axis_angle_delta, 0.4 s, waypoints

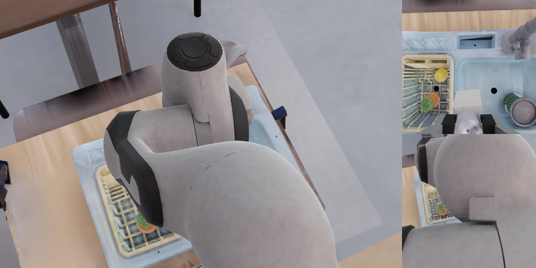R 396 -85 224, 1 3 -100, -1 -100 -3, 21. Camera 18 50 1107, 40 -16 -90, -38 -93 0

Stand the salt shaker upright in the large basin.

position: -0.2 -2.8 -7.5; rotation: -0.90 -0.01 0.43 2.1; gripper: 1.7
